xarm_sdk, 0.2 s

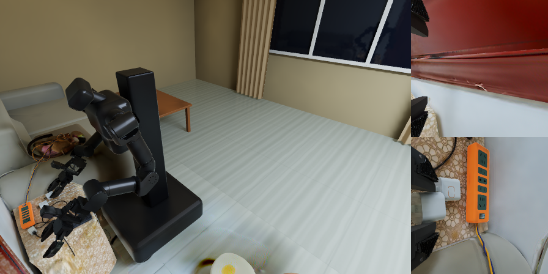R 370 -257 42, 83 -3 -56, -3 -100 0, 46. L 485 231 140, 80 -11 -59, -13 -99 0, 82. Camera 359 1141 1065, -60 -61 -52, -72 70 0
right.set_servo_cartesian([369.7, -257.5, 42.1, 179.9, -55.7, -1.7])
right.set_gripper_position(471)
left.set_servo_cartesian([484.7, 230.9, 140.1, 179.6, -53.9, -7.1])
left.set_gripper_position(850)

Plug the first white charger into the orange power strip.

right.set_servo_cartesian([385.3, -253.2, 76.2, 177.5, -50.2, 5.8])
right.set_gripper_position(0)
